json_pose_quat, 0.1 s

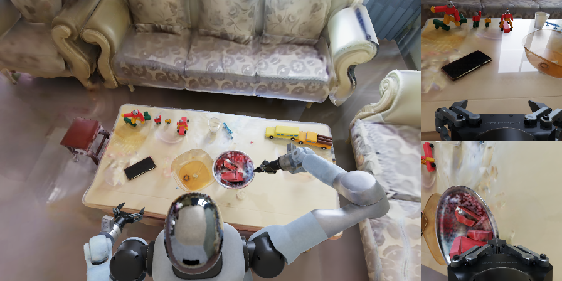R 435 -285 153, 17 58 -79, -22 -76 -61, 2. L 287 322 120, 76 -23 -60, -26 -96 4, 103. Camera -102 -27 1331, 53 -3 -85, -3 -100 1
{"right": {"position": [0.435, -0.285, 0.153], "rotation": [0.318, -0.938, 0.132, -0.045], "gripper": 0.002}, "left": {"position": [0.287, 0.322, 0.120], "rotation": [0.078, 0.889, -0.108, 0.438], "gripper": 0.103}}

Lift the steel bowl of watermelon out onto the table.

{"right": {"position": [0.436, -0.313, 0.150], "rotation": [0.315, -0.938, 0.135, -0.049], "gripper": 0.000}}
